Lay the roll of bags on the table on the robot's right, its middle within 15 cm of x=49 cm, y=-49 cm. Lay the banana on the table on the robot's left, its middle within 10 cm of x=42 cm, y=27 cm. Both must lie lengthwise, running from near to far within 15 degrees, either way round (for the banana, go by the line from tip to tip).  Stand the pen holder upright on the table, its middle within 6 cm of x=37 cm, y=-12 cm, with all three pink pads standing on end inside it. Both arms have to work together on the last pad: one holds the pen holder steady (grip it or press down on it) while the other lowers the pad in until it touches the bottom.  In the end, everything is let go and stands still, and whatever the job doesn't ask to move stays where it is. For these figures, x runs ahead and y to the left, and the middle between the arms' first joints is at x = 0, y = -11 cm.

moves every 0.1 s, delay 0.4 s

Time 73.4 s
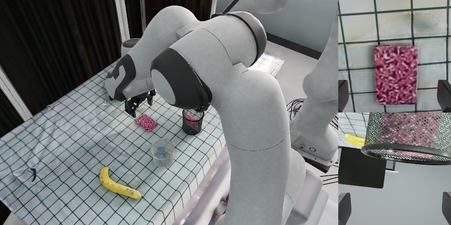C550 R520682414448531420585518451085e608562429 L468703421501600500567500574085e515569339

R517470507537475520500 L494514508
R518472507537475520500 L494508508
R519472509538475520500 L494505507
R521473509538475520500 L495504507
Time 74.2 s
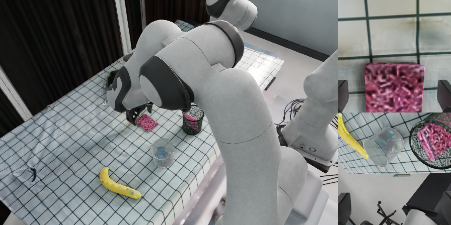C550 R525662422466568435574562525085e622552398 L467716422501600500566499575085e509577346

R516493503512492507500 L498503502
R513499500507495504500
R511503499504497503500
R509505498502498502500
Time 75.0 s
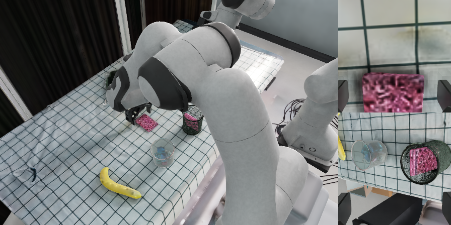C550 R530651426465582454553558562085e633554379 L466718424500600500567500575085e508579347

R502499498 L501499499
R500499499 L501499499
R498499500 L501499499
R498499500 L501499499
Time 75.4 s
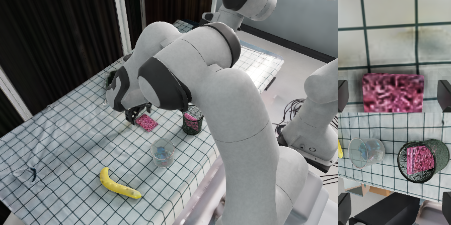C550 R531652426465582455551557564085e634554378 L466718424500600500567500575085e508579347

R497500500 L501499499
R497500500 L501499499
R497500500 L501499499
R498500500 L501499499
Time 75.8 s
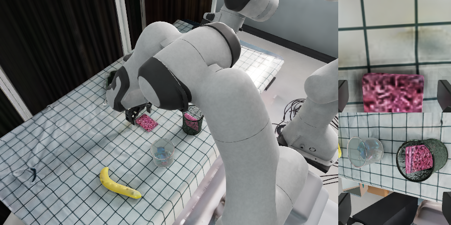C550 R532652426465582456551557565085e635554377 L466718424500600500567500575085e508579347

R498500500 L501499499
L501499499
L501499499
L501499499
L501499499
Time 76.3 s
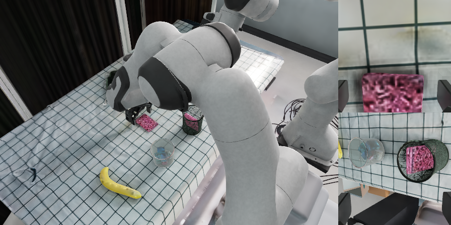C550 R532652426464582455551557565085e635554377 L466718424500600500567500575085e508579347

L501499499
L501499499
L500499498
L500499499
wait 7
R500500500500500499470 L500500499500500500460
R500500500500500499470 L500500499500500500460
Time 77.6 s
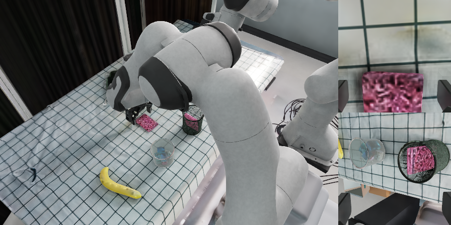C550 R532652426464582455551557564085e634554378 L466718424500600500567500575085e508578347

R501500500500500499474 L500500499500500500460
R501501500500500499483 L500500500500500500460
R501501500500500499492 L500499500500500500460
L500500500500500500460
L500501500500500500460
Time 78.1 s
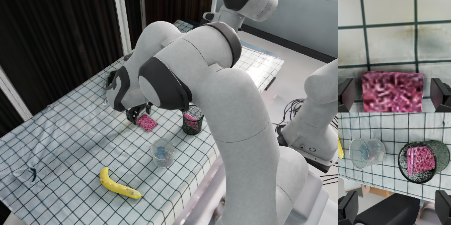C550 R531652426464582455551558564067e634554378 L466718424500600500567500575068e508578347

L500500500500500500460
L501489500500497498490
L501477500500495496490
L508462499501486490490
